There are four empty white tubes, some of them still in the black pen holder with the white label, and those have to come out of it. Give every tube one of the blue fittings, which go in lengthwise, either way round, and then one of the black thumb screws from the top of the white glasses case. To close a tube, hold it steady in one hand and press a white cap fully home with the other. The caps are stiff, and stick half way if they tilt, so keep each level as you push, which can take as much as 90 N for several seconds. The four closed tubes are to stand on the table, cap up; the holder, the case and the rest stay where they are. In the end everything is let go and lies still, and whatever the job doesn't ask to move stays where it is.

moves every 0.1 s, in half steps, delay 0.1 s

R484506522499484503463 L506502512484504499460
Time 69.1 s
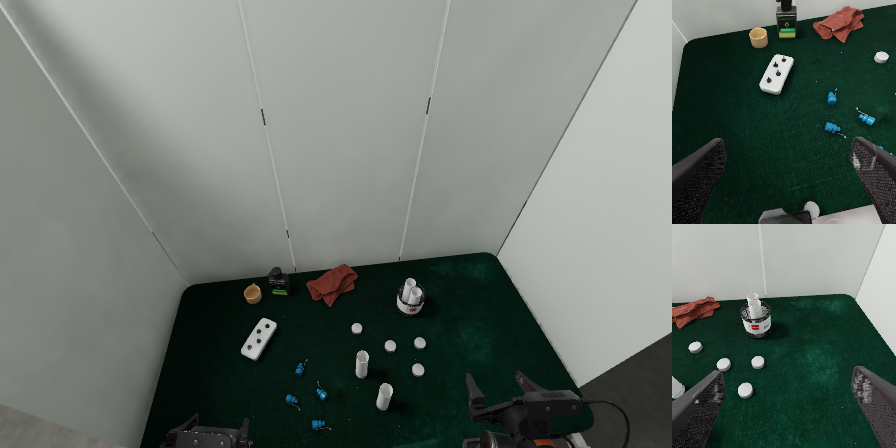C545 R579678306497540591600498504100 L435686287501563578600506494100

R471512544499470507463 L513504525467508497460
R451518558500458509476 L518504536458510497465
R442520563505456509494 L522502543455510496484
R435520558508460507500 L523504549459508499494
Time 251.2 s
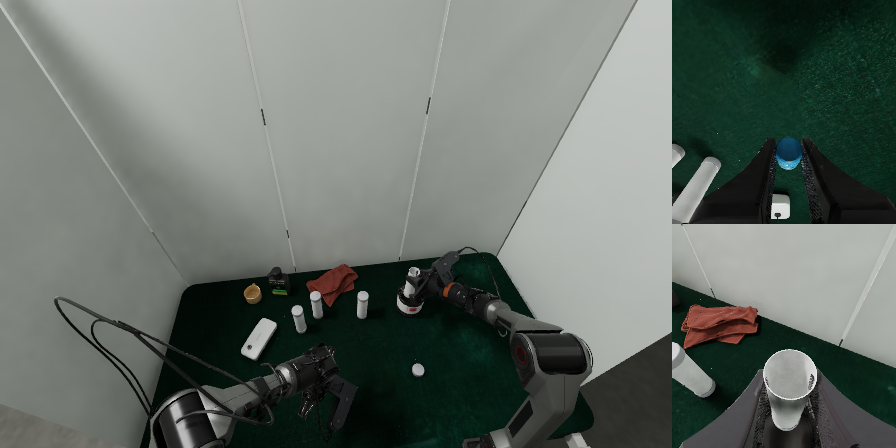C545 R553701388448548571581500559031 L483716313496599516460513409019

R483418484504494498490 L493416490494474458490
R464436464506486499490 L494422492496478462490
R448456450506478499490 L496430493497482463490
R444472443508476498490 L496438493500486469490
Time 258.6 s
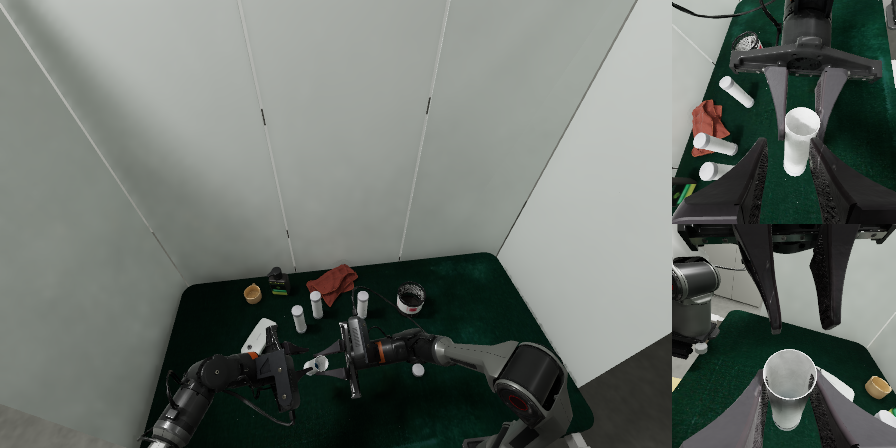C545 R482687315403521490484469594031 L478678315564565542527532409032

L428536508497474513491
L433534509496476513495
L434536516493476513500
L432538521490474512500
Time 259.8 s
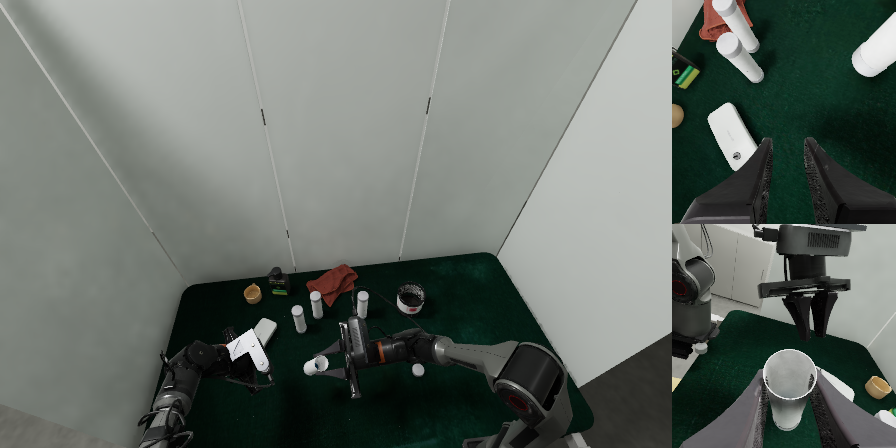C545 R482687315403521490484469594031 L447699327535584541556517419024

L445542555481492507500
L448542556483492506500
L449546555483494506500
L451548554485496505500
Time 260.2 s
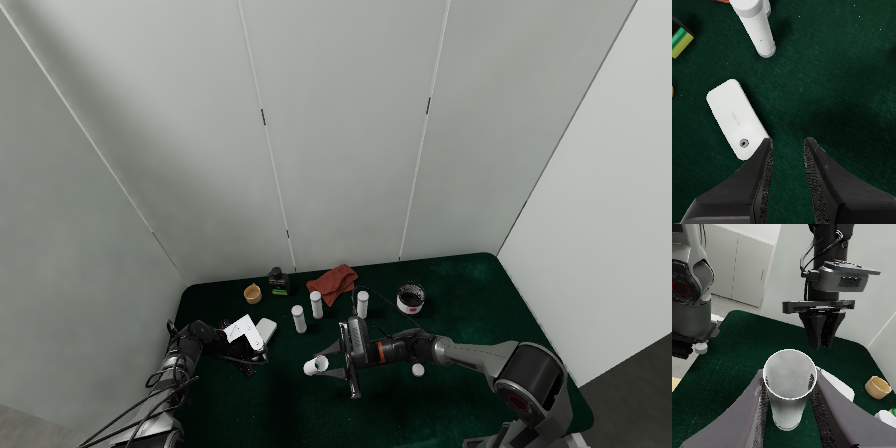C545 R482687315403521490484469594031 L438709336531590531560507420024

L454546550488498506500
L465530538492498506500
L471524531494500505500
L475522526495500503500
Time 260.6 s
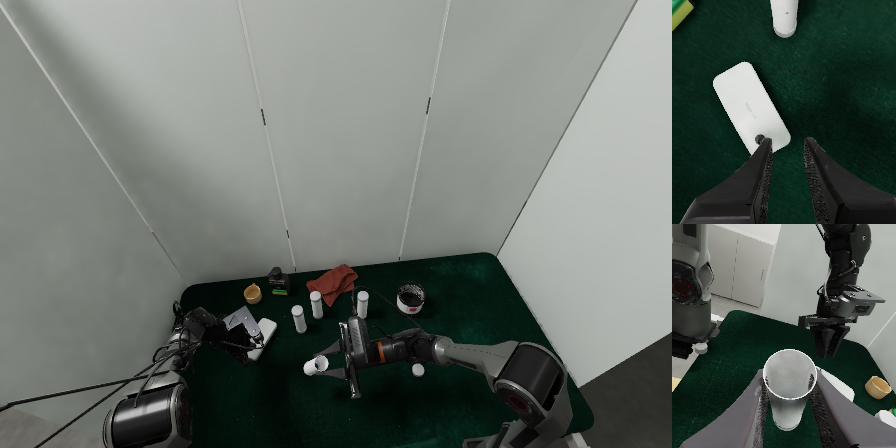C545 R482687315403521490484469594031 L433716342529592525561503421024

L476522523495500503500
L480518522
L482514518497502504500
L484510517
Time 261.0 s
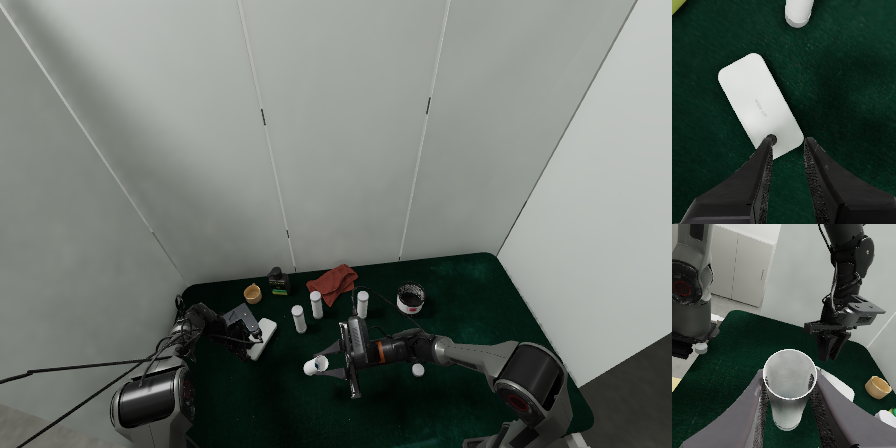C545 R482687315403521490484469594031 L430720345528593522562499422024

L483508515
L483506515500502504500
L485506514
L485506514499502503500
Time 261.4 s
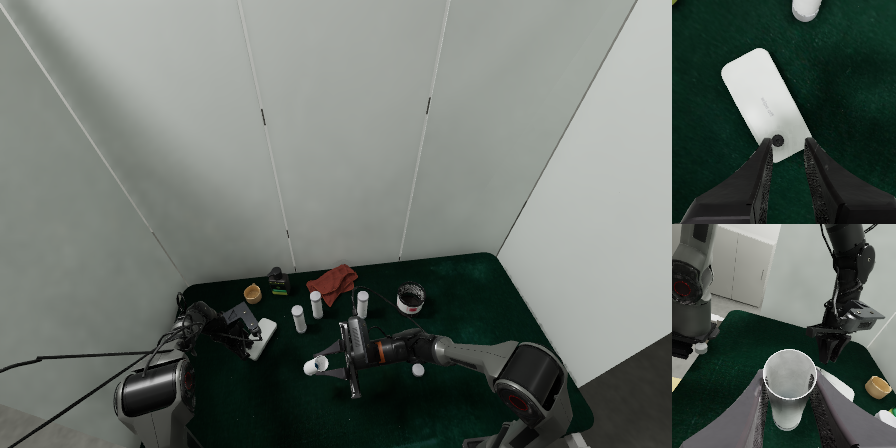C545 R482687315403521490484469594031 L429723347528594520562499422024

L488502511
L491498509
L494496505
L495494503
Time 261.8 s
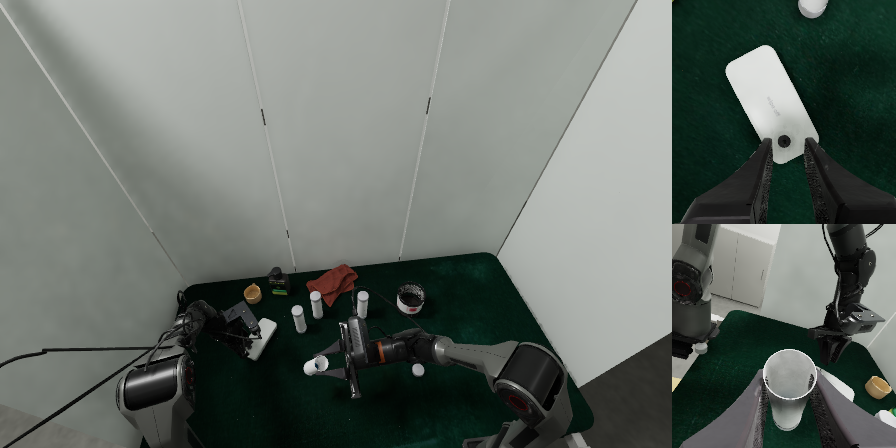C545 R482687315403521490484469594031 L428724348528594520563498422024

L495494503
L495494503
L496494502
L498496501
hold
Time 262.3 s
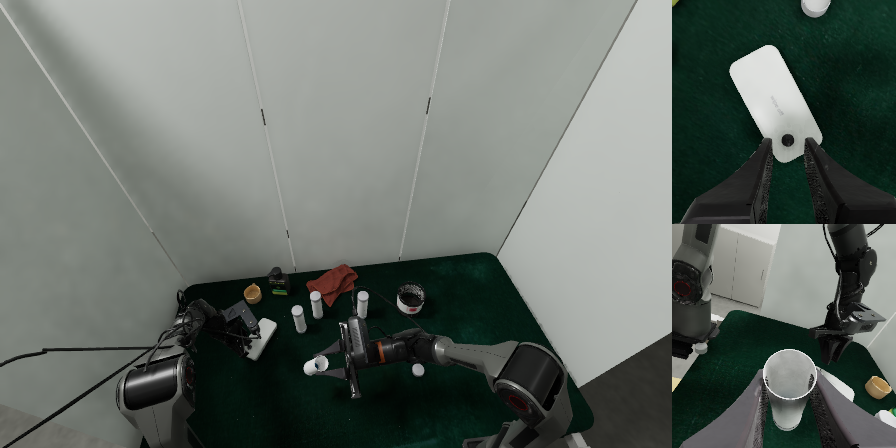C545 R482687315403521490484469594031 L427723348527594520562499422024

hold
hold
hold
hold
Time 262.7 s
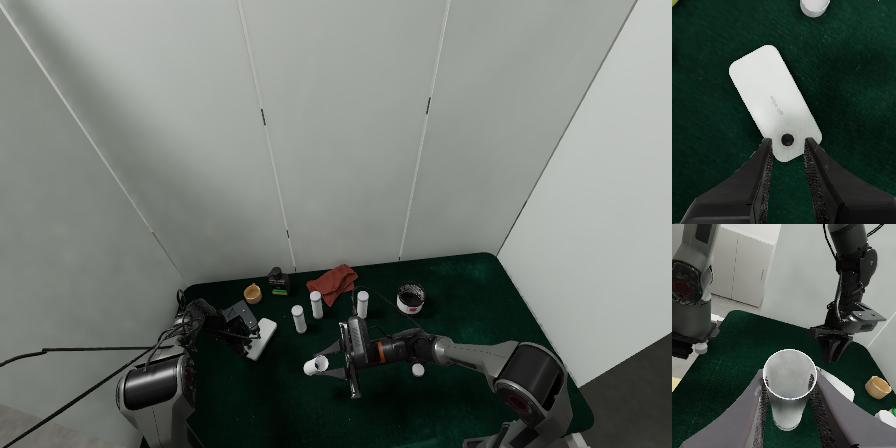C545 R482687315403521490484469594031 L427723348527594520562499421024

hold
L500522500
L499544498
L499554498
L501558497
L501546497
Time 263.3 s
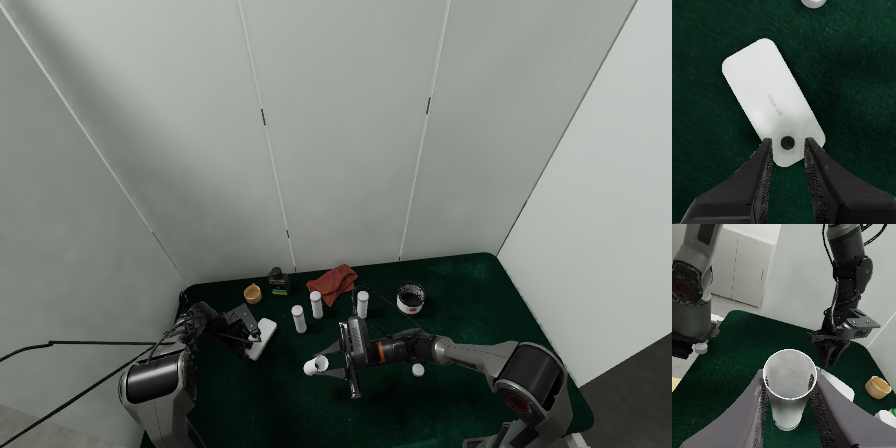C545 R482687315403521490484469594031 L427729348527594520561500420024

L503538496
L503526496
L501516497
L503512496
